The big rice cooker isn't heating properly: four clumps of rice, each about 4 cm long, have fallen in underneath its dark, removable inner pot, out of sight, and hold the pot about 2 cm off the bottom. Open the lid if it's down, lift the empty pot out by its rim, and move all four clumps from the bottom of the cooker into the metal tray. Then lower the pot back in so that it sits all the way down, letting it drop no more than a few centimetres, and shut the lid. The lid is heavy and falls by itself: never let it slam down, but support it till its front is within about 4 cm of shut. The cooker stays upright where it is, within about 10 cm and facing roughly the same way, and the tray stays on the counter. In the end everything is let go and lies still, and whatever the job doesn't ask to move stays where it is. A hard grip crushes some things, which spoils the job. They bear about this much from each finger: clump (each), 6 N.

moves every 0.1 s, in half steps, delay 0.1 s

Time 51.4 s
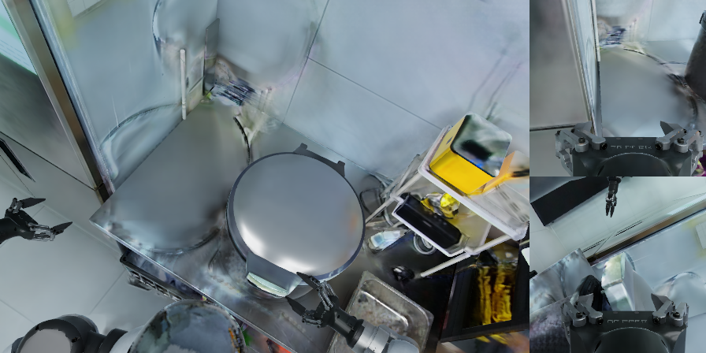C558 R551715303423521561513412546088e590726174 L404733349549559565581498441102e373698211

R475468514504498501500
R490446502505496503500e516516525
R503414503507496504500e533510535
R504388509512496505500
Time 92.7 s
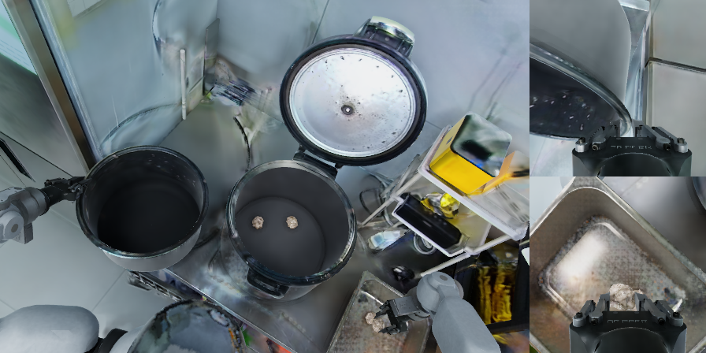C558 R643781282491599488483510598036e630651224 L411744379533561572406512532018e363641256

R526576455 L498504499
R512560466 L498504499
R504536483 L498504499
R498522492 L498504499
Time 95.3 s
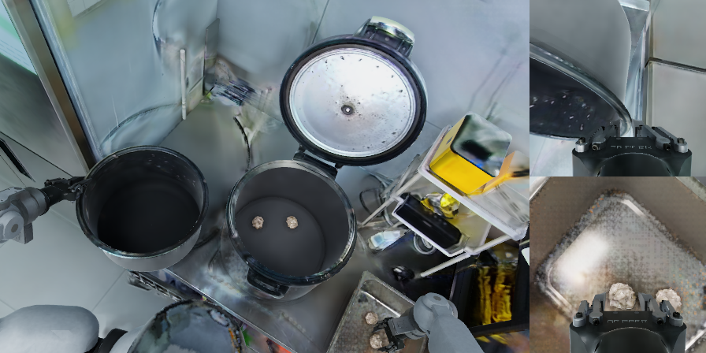C558 R647794275491599487484511598050e632659222 L411744379533561572406512532018e363641256

R492458518 L498504499
R480444529 L498504499
R465424552502498500505 L498504499
R454410567502498500505 L498504499
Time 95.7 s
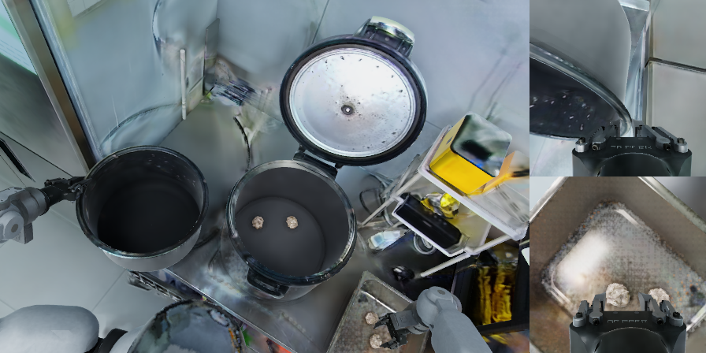C558 R644784280490599487484511598051e630652224 L411744379533561572406512532018e363641256

R453398577 L498504499
R454394581 L498504499
R459388580 L498504499
R465386576 L498504499
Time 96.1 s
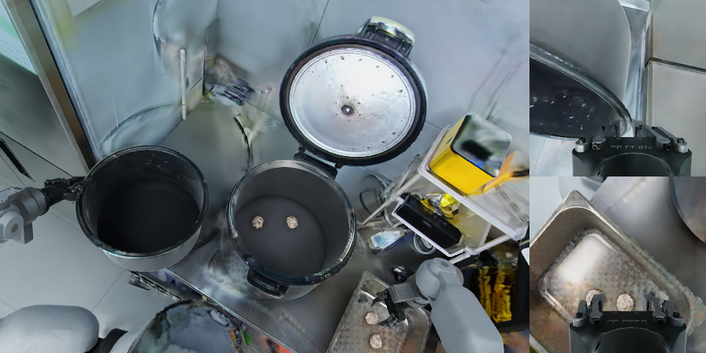C558 R634763295490599488484511598054e627643229 L411744379533561572406512532018e363641256

R471384575501496498500 L498504499
R473384574 L498504499
R471384575e451424553 L498504499
R473384574e442422559 L498504499
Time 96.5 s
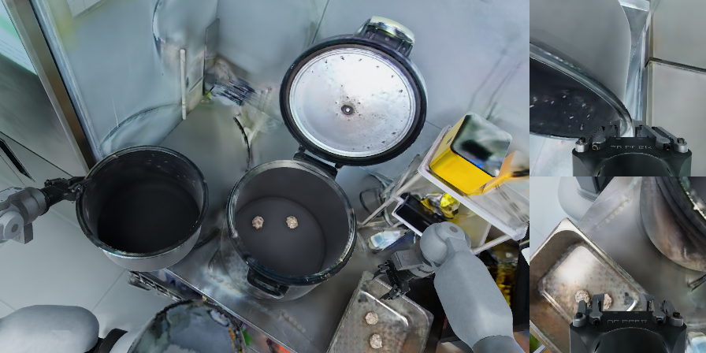C558 R627740310489599488482510598054e621632237 L411744379533561572406512532018e363641256

R472386573501496496500 L498504499
R467390576503494497500 L498504499
R447408579505488497500 L498504499
R433422580505482497500e430444558 L498504499
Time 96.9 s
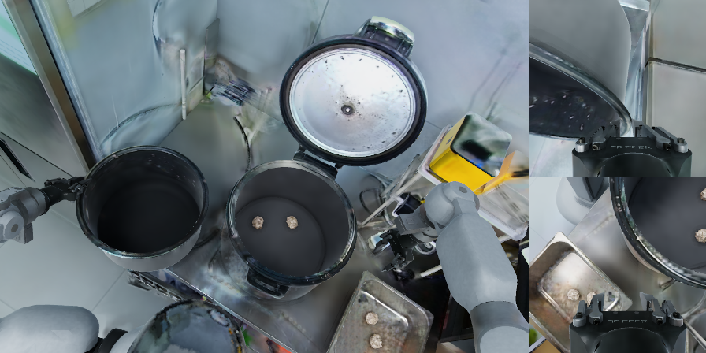C558 R619718324492599489479509597054e610620248 L411744379533561572406512532018e363641256

R414452580505474497500e427448563 L498504499
R413474583509472494500 L498504499
R407508584508474498500 L498504499
R410528589506474499500 L498504499
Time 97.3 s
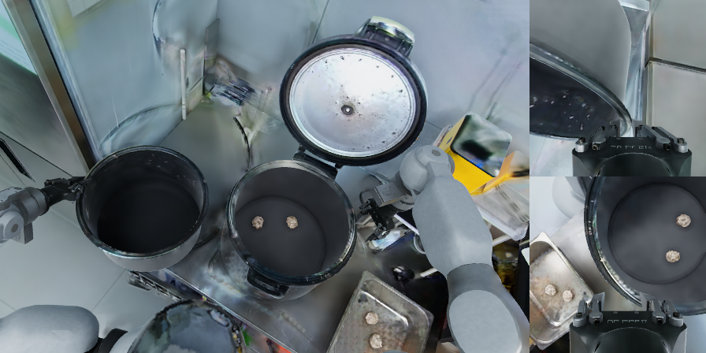C558 R602712341496600494462504592054e599614261 L411744379533561572406512532018e363641256

R419552591504476499500e457512595 L498504499
R424562594504478499500e459522596 L498504499
R435580581503482497500 L498504499
R440592574504484499500 L498504499
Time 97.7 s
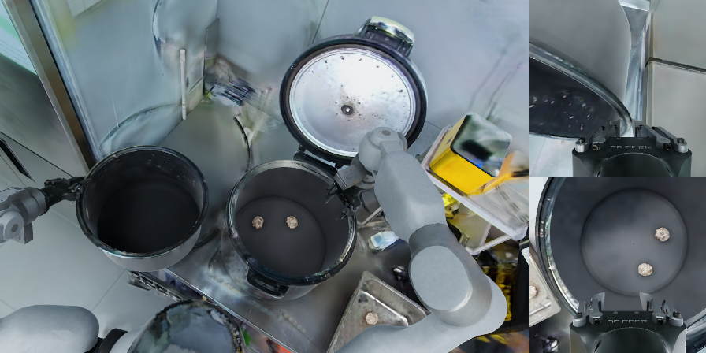C558 R585727361498600498447501585054e592619280 L411744379533561572406512532018e363641256

R453610554502488500500 L498504499
R462622546502490500500e509570572 L498504499
R472628529500494498500e519578563 L498504499
R471628524500496502500 L498504499
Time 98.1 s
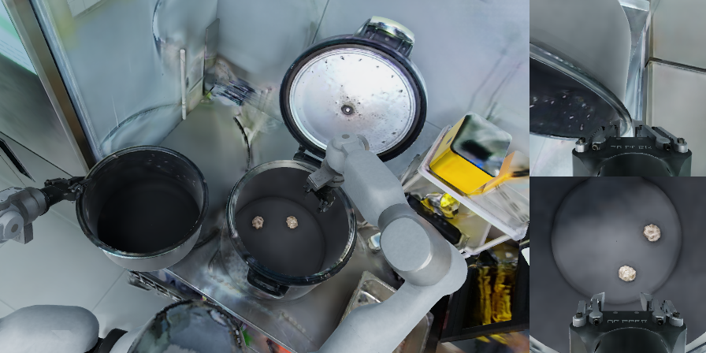C558 R579748370499600499442500581054e590628292 L411744379533561572406512532018e363641256

R482612512 L498504499
R489596505 L498504499
R498564500e519548518 L498504499
R500542498e523538509 L498504499
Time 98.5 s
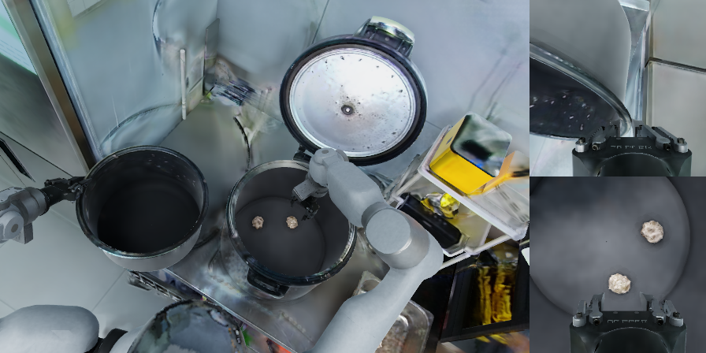C558 R577767371500600499441501581054e591639300 L411744379533561572406512532018e363641256

R496518501 L498504499
R498506500 L498504499
L498504499
L498504499
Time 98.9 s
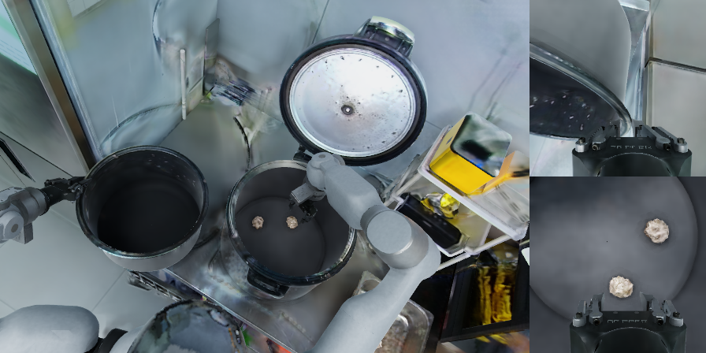C558 R577769371499600499441500581054e594643301 L411744379533561572406512532018e363641256

L498504499
L498504499
L498504499
L498504499
L498504499
L498504499
L498504499
L498504499
L498504499
R500510500 L498504499
R500522498 L498504499
R499544496 L498504499
R499556496 L498504499
R501556494e512542514 L498504499
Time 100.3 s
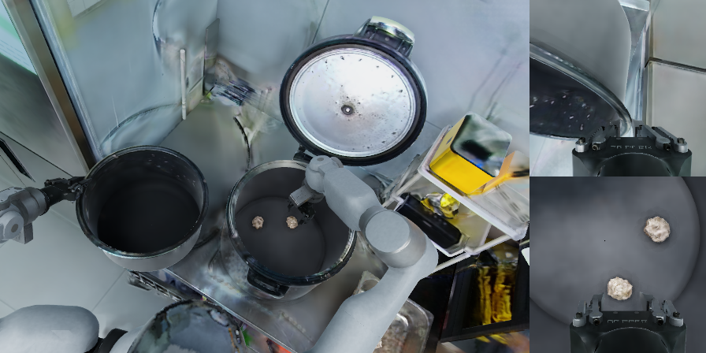C558 R577776371498600500441499581054e594646302 L411744379533561572406512532018e363641256

R501546496e514540509 L498504499
R497530497 L498504499
R498516499 L498504499
R500506502500498500495 L498504499
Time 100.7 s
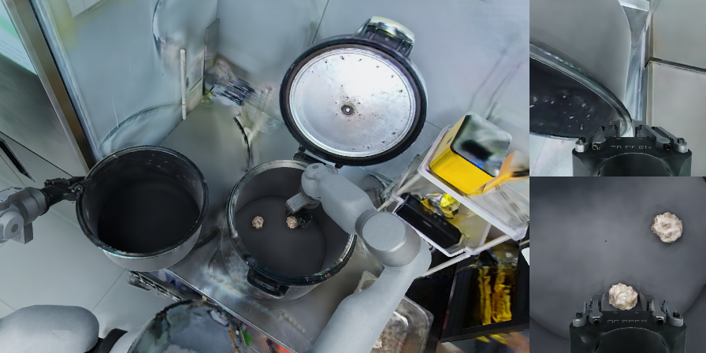C558 R577783371499600499441500581054e596651304 L411744379533561572406512532018e363641256

R500502502500498500495 L498504499
R498500500500498500495 L498504499
R498500499500500500495 L498504499
R498500499498500500495 L498504499
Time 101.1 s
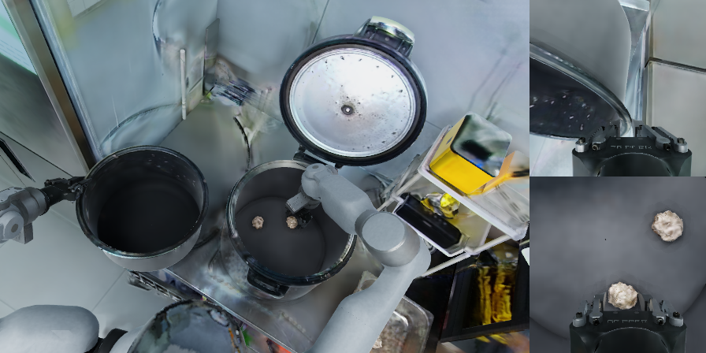C558 R577783371499600499441500581048e596652304 L411744379533561572406512532018e363641256

R498500499498500500495 L498504499
R500500500500500500495 L498504499
R500500500500500500495 L498504499
R500500500500500500495 L498504499
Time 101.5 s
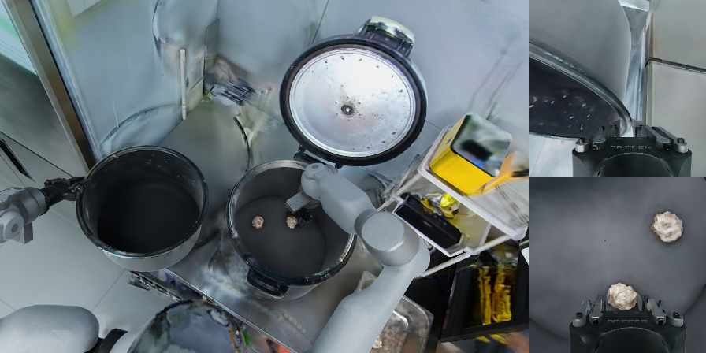C558 R577783371499600499441500581042e595652304 L411744379533561572406512532018e363641256

R500500500500500500495 L498504499
R500500500500500500495 L498504499
R502500500500500500495 L498504499
R500500500500500500495 L498504499
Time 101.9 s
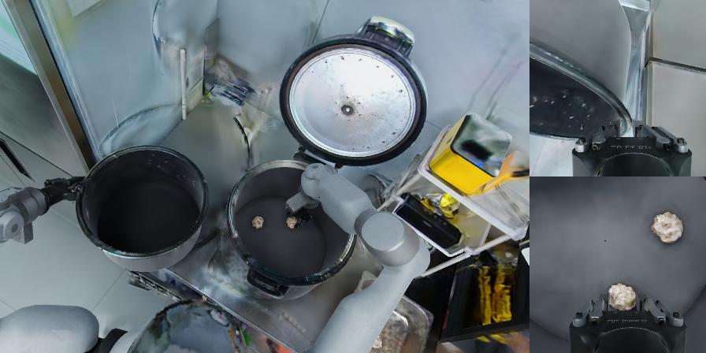C558 R577783371499600499441500581037e595652304 L411744379533561572406512532018e363641256

R500500500500500500495 L498504499
R500500500500500500495 L498504499
R500472500500500500509 L498504499
R502444500 L498504499
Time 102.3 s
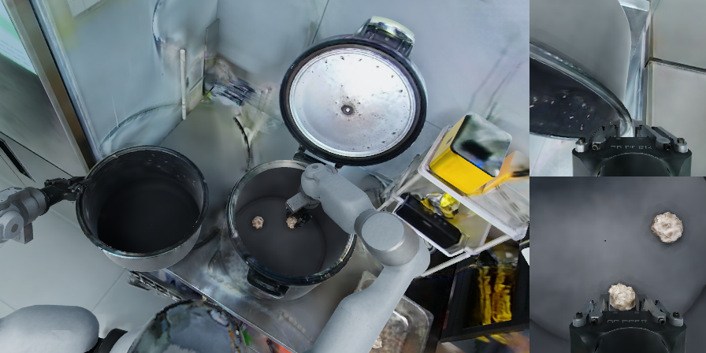C558 R577782370499600498441501581036e596650303 L411744379533561572406512532018e363641256

R501400504 L498504499
R499374504e518446457 L498504499
R498386509e517456461 L498504499
R496414507 L498504499
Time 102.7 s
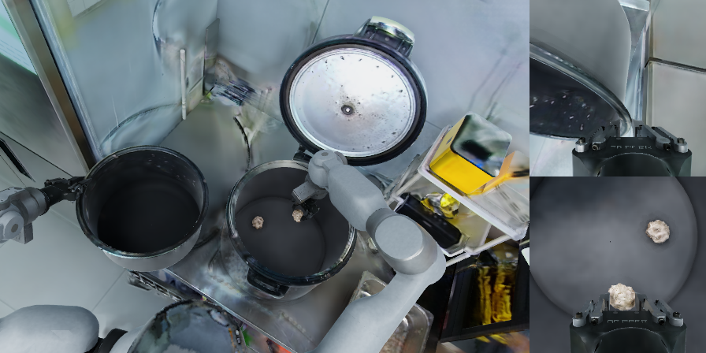C558 R577760371499600499441500581037e597642298 L411744379533561572406512532018e363641256

R498458500 L498504499
R498484500 L498504499
L498504499
L498504499
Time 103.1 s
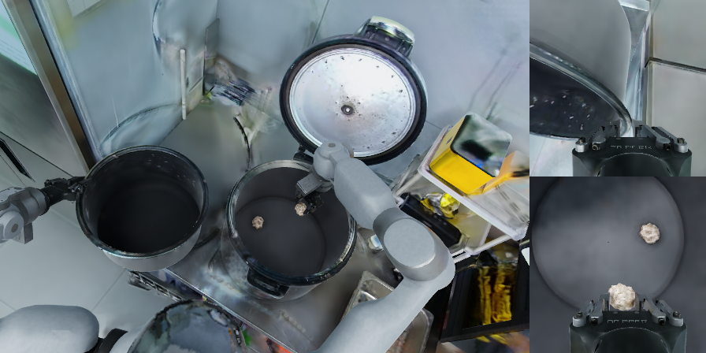C558 R577755371499600499441500581037e598639294 L411744379533561572406512532018e363641256

L498504499
L498504499
L498504499
L498504499
L498504499
L498504499
L498504499
L498504499
L498504499
R505490497 L498504499
R508478492 L498504499
R520450481500502500500 L498504499
R530430470500504500500 L498504499
R543406457502508501500 L498504499
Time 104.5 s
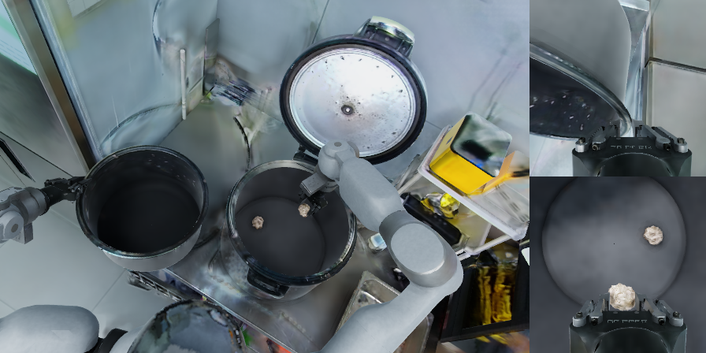C558 R581747367499600498442501581037e601635288 L411744379533561572406512532018e363641256

R548396443500510502500 L498504499
R549392431500512502500 L498504499
R543396424500512502500 L498504499
R539402414501514504500 L498504499
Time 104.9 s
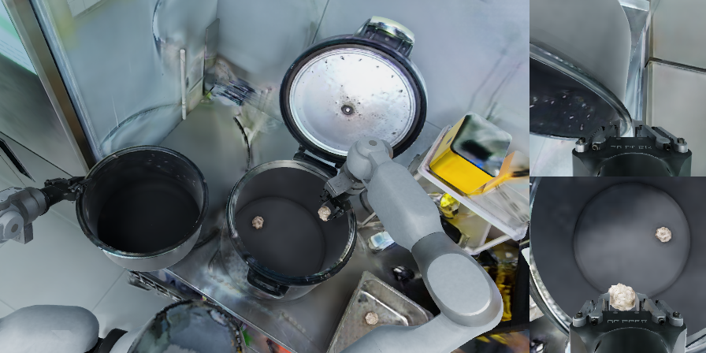C558 R590726353497600498448501586037e607626271 L411744379533561572406512532018e363641256

R536408411501516504500 L498504499
R548432410500518502500e507466393 L498504499
R559452412500518502500e502472399 L498504499
R581486411499520502500 L498504499
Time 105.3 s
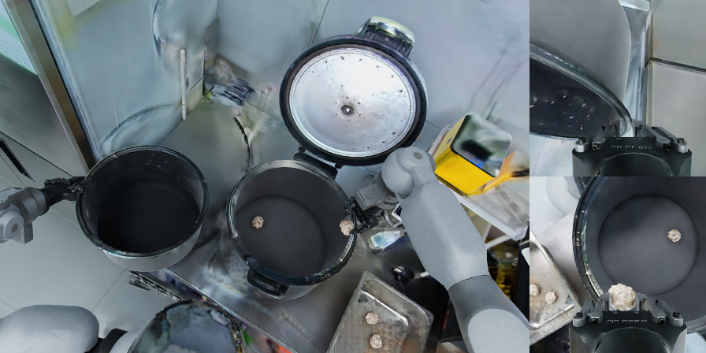C558 R600712335495600498459500591037e612623250 L411744379533561572406512532018e363641256

R590510413499522504500 L498504499
R587540415499520504500e524522420 L498504499
R577554420499518504500e512516429 L498504499
R562578423497514503500 L498504499
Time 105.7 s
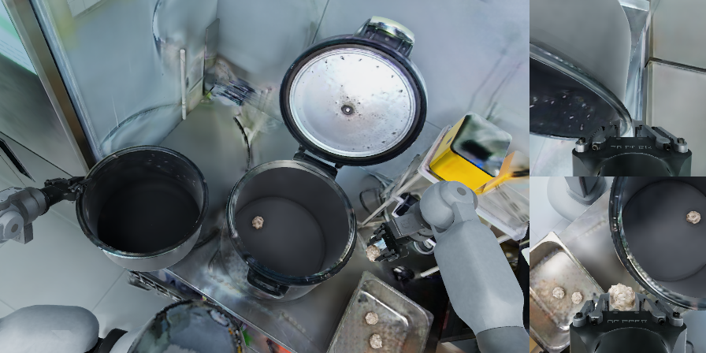C558 R617717319492600498472499596037e617627233 L411744379533561572406512532018e363641256

R545598432499512502500 L498504499
R526616438499508502500 L498504499
R518622440499508502500e516528472 L498504499
R514626439499506504500e513528478 L498504499
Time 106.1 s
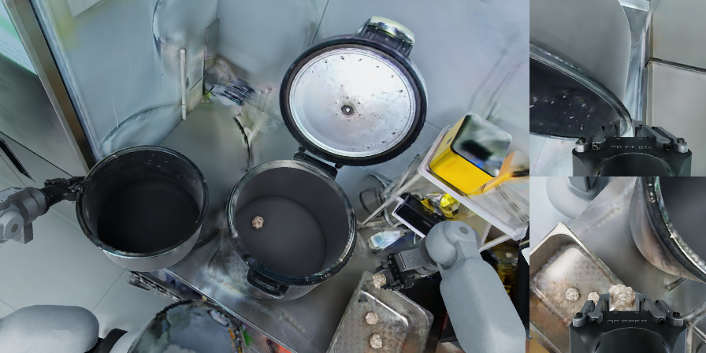C558 R624739307491600499478499598037e622634224 L411744379533561572406512532018e363641256

R520624436499506502500 L498504499
R516626439499506502500 L498504499
R517624440499508502500 L498504499
R519624442499506502500 L498504499
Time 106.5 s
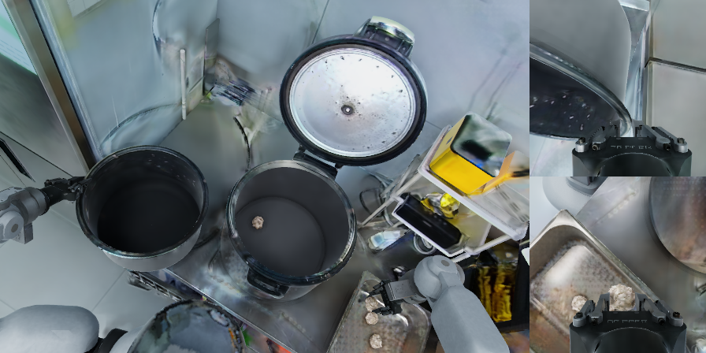C558 R629764295490600499482499598037e626643220 L411744379533561572406512532018e363641256

R521622443 L498504499
R521612452498504500500 L498504499
R519604460 L498504499
R514580474 L498504499
